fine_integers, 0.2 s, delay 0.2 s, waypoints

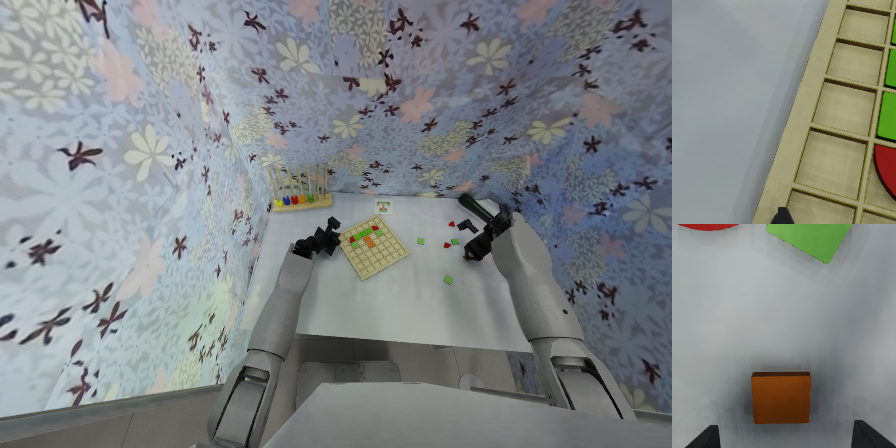R 521 -457 37, 1 -1 -100, 53 -85 1, 49. L 614 51 19, 60 -59 -55, -71 -71 -1, 0. Base. Camera 162 61 824, 53 0 -85, -1 -100 0
52135,-45654,3695,30122,8568,90,4899,61377,5065,1930,22967,-9563,12481,0,0,0,0

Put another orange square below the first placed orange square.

51730,-46451,2295,29979,8555,41,4936,60778,5268,932,23214,-9588,12136,0,-23,-84,-2
